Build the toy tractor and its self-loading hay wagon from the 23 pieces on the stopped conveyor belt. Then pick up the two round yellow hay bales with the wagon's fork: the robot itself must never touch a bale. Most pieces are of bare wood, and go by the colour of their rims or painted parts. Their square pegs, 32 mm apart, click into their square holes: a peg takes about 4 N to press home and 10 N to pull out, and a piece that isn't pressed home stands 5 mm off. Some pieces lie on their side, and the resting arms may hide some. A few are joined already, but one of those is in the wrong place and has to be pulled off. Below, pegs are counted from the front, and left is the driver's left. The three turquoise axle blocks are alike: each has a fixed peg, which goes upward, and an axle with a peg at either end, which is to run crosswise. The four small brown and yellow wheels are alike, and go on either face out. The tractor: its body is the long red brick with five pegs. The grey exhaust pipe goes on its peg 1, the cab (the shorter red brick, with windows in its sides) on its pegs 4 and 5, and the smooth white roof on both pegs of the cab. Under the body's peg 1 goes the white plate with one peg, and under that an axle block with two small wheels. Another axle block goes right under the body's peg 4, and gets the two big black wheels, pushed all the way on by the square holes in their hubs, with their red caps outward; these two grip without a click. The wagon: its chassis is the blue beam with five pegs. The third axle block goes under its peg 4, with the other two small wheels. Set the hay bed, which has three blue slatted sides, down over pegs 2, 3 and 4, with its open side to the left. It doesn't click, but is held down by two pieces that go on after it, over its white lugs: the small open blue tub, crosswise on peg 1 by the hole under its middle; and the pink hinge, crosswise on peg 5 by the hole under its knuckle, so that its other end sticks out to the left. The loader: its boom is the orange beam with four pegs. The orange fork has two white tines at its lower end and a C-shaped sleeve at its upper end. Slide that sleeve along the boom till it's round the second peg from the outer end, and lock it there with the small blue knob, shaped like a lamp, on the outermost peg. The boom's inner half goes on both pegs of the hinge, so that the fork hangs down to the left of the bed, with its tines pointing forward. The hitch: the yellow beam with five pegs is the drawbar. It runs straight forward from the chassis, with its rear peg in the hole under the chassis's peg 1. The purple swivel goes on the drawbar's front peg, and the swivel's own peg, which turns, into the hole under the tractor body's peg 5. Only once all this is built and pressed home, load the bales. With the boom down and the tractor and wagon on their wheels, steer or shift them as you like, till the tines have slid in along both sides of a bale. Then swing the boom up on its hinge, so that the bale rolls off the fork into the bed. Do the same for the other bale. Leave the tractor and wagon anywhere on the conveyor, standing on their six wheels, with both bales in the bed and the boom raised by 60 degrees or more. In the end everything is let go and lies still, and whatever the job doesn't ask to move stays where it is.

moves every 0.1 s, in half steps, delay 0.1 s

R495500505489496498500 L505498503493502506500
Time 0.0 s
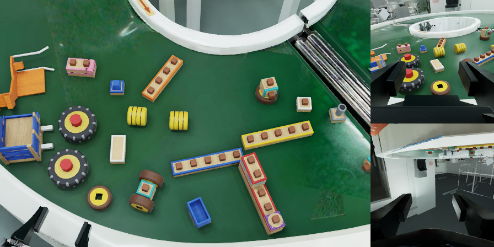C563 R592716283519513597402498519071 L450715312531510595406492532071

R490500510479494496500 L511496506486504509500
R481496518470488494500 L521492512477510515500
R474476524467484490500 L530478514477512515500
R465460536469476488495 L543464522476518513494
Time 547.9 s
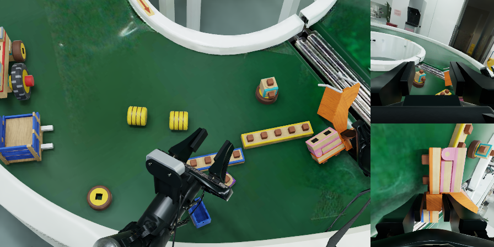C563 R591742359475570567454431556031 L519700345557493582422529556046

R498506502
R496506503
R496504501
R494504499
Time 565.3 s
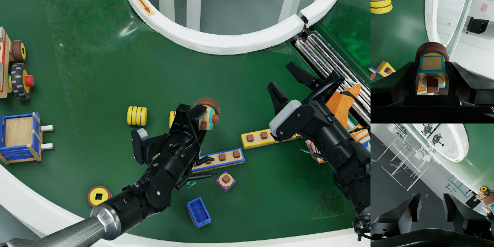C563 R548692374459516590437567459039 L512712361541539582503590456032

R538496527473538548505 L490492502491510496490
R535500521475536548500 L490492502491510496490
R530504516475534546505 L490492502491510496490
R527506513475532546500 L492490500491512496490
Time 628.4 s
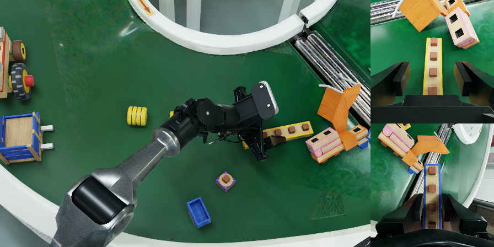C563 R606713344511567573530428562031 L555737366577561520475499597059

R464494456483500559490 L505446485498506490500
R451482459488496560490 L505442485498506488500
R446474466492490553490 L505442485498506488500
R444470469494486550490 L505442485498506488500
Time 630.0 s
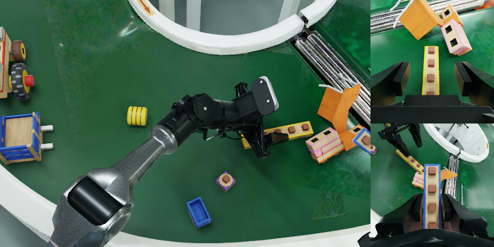C563 R593700334469565569562459567031 L555731365579558518477501597059

R498504500 L500504498
hold
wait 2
L500530498
L499554496498502500500
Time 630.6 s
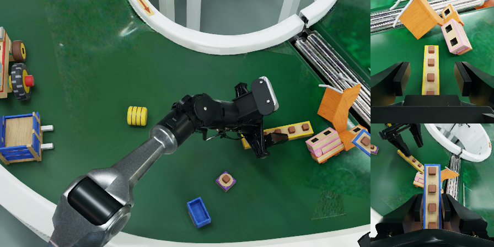C563 R593701334468566568562460567031 L555731365579558518477501597059

L505564497
L515562501500502498500
L521550504
L523538503
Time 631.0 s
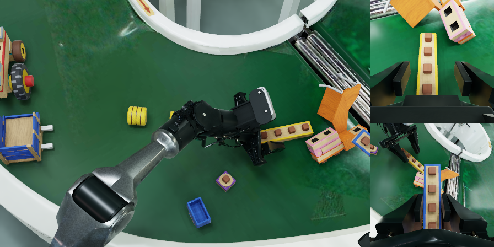C563 R593701334468566568563460567031 L555741364579559516479502598059

L516524509504498497500
L510512516505496497500
L507500515505496497500
L506496509
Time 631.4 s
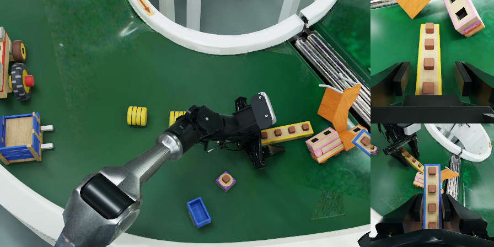C563 R593701334468566568563460567031 L556747365579559517478501598059

L505494505
L507494503
L506496501500500498460
L506494501502500498460
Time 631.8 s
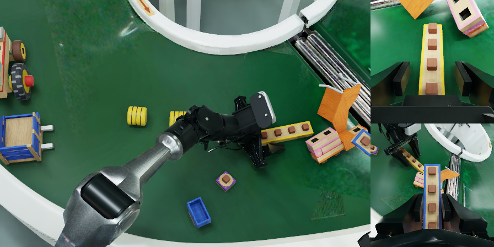C563 R593701334468566568562460567031 L556747366579559518477500597052

L504496501500500498460
L504496499500500498470
L504496499500500498470
L502496500500502498470
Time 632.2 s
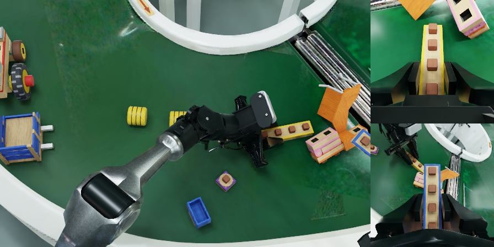C563 R593701334468566568562460567031 L557747366579559519477501597031

L507476493
L509458486502506500490
L508448488
L502442491
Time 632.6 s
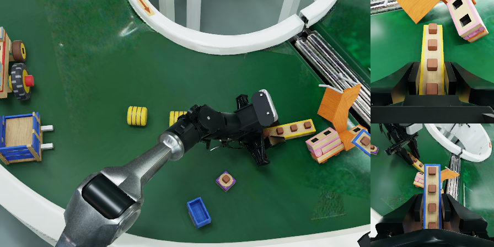C563 R593701334468566568562460567031 L558744366579558519477500597031

L495456497500500500490
L489470504
L489484506
L491488504
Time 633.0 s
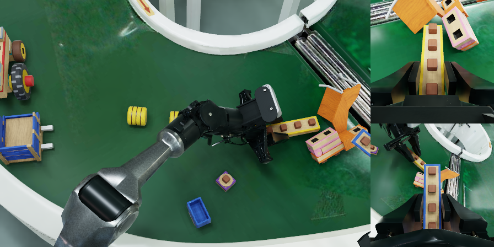C563 R593701334468566568562460567031 L558739365580558518478501598031

L494488501
L494488501
L495488503
L495488503
L495490503
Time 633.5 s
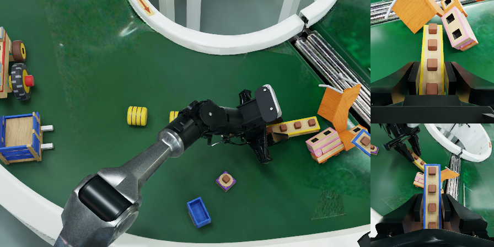C563 R593701334468566568562460567031 L558739365579558517478501598031

L496492503
L496496503
hold
hold
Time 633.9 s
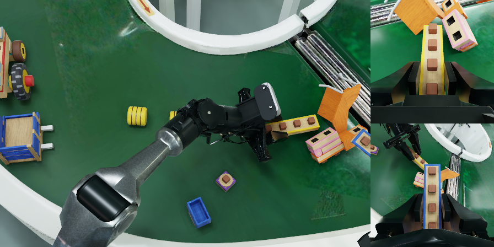C563 R593701334468566568562460567031 L558737365580558518478500598031

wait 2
R479504498498494498490 L489480484507506503490
R459506498496490499490 L475458470513516505490
R438508496494484499490 L460440453522526510490
R427512493491482498490 L452434445527534513490
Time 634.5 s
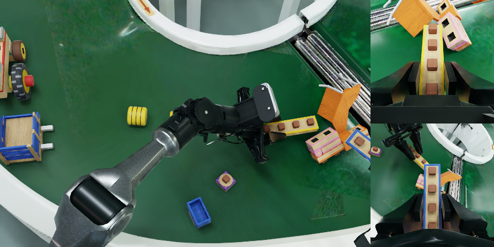C563 R589701334465566567560461570031 L555732363580558516483496598031

R422512488491480498490 L446444438532538516490
R419512484491480496490 L446454436532542518490
R421512482491480496490 L446470436532542518490
R422510479493480495490 L447480440530542518490
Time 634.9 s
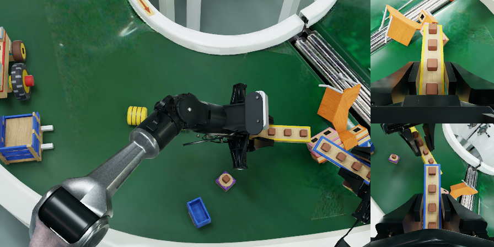C563 R574704333458569558551465579031 L547719353578561510505477597031

R432508477495482495490 L452490445528538517490
R440506478494484493490 L455496450524534516490
R453504479494488493490 L462502457517528513490
R459502480497488495490 L466508462513522512490
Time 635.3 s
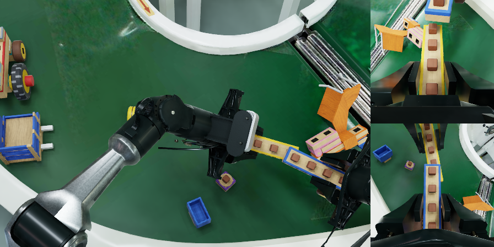C563 R562706330453573550542469585031 L538711344575566505528461588031

R479498488501494496490 L479518478506514509490
R493496495 L492526491499506506490
R504496497 L500532500495502503490
R506496499 L502534502493500504490
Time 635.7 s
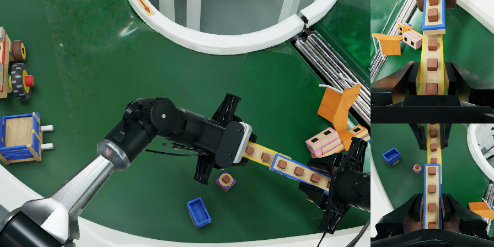C563 R557706328451574547538470587031 L535709340574568504536456582031

R506496501 L502534502493500504490
R506496501 L504532501493500504490
R506496501 L504530501493500504490
R504498501 L504524501
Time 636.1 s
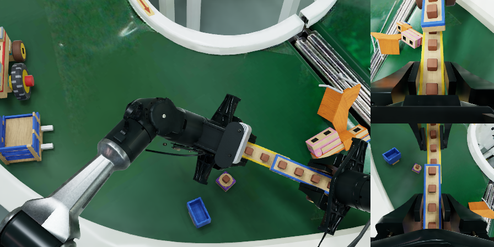C563 R557706327451574547538469587031 L534710340573568503537457583031

R505498503 L502514500
R503500504 L502506498
hold
hold
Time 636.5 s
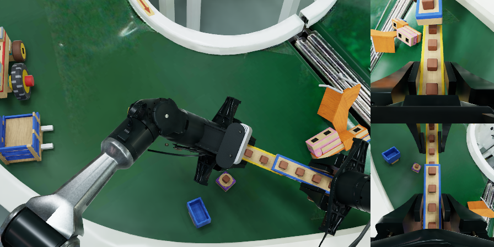C563 R558706327452574548538468587031 L535713340572569501537460584031

hold
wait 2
L500494500491500498490
L500488498483502497490
L499482496481502496490
